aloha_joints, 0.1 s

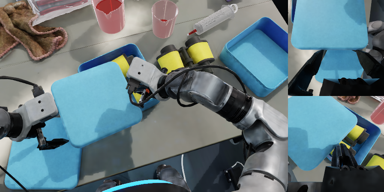R joints -56 -51 41 -8 59 54 12, 341 -41 81, 42 59 -69, 83 -56 2, 0. L joints -87 84 -91 -5 -55 19 -53, 280 155 98, 9 -54 -84, -98 -22 3, 81. Camera 87 -9 667, 36 -8 -93, -23 -97 0
[-1.517, 1.459, -1.581, -0.088, -0.965, 0.339, -0.925, 0.99, -0.975, -0.884, 0.717, -0.141, 1.036, 0.937, 0.212, 0.00]

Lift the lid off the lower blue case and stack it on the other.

[-1.471, 1.574, -1.591, -0.116, -0.908, 0.175, -0.992, 1.00, -0.909, -0.758, 0.640, -0.341, 1.219, 1.015, -0.076, 0.00]
